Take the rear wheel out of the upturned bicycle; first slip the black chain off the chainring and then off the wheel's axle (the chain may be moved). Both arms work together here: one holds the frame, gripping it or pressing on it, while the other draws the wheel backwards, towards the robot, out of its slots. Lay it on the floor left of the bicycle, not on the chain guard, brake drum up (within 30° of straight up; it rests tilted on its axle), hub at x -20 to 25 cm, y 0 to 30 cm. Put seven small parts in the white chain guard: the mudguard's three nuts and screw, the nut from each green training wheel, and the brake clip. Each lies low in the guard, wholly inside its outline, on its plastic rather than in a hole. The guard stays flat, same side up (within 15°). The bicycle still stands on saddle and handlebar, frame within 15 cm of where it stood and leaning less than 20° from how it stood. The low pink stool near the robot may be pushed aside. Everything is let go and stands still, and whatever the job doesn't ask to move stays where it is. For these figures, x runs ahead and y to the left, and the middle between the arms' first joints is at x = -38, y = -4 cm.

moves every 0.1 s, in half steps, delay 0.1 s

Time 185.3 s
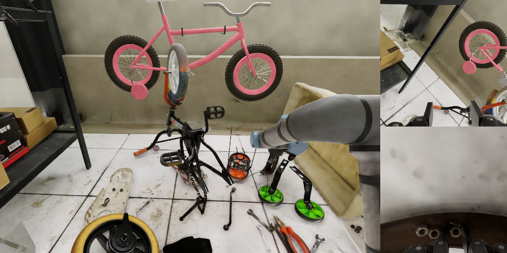C527 R604673466492599512441505420019 L400492384483555582569448550048

R500498500
hold
R500500500
R500502500
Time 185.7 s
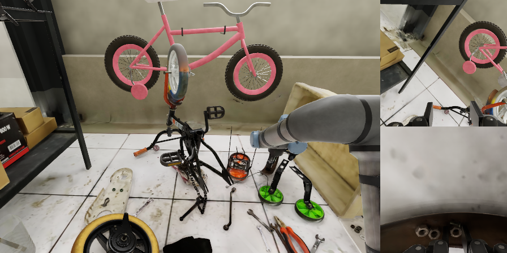C527 R604673466492599512441505420019 L400492384483555582569448550048

R500504500500500500480
R500504500500500500480
R500502500502500500480
hold
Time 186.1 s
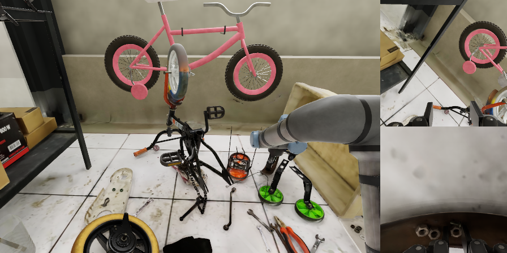C527 R604673466492599512441505420017 L400492384483555582569448550048

R498502498500500500486
R498502498500500500486
R499502496500500500486
hold
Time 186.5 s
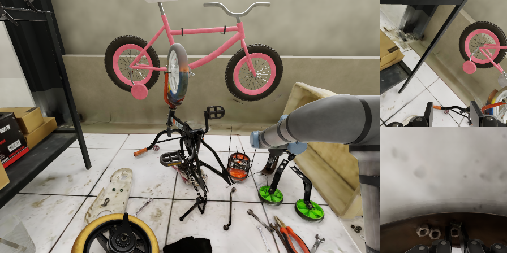C527 R604673466492599513441506420014 L400492384483555582569448550048

hold
hold
hold
R495474493
R489446490498496500490
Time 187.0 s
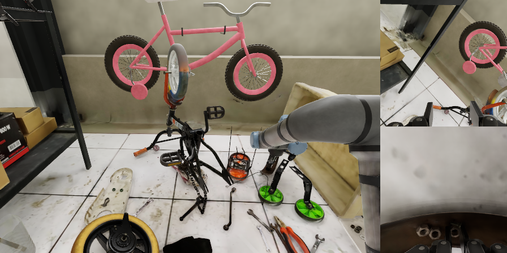C527 R604673466492599513441506420014 L400492384483555582569448550048

R464418469500484498490
R438396453503474496490
R412388434505462495490
R394390417505454495490
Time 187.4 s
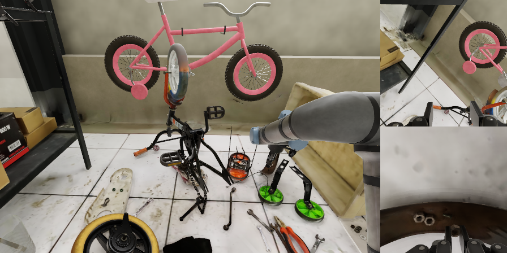C527 R601665463492599512445506417014 L400492384483555582569448550048

R383390408505450495490
R409418427504460497490
R407418425505460495490
R404418421505458495490
